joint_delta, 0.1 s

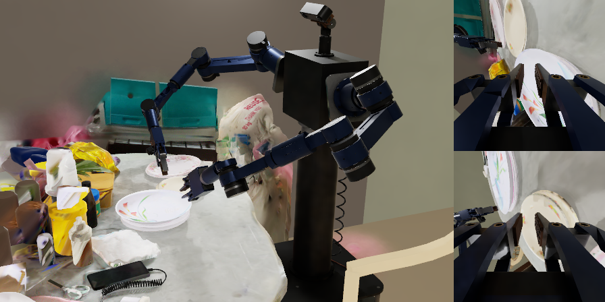R joints 152 -43 65 -12 52 -17, 515 -180 83, 0 82 -57, -4 -57 -82, 19. L joints 24 44 -82 18 -25 5, 509 84 99, 18 -79 -59, -8 58 -81, 17. Camera 935 1678 851, -32 -88 -34, -94 34 0

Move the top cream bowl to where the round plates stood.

R494519520500499491502 L502509493493507506502
